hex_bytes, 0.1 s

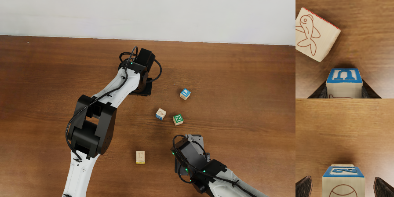R 152 862 179, 2 90 43, 100 -2 -2, 67. L -28 888 459, 2 97 25, 99 1 -10, 30. Camera 906, 1 90 43, 100 -1 0

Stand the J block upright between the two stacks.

8227F17E380C81A80D5338218127CE7F3817810D2A
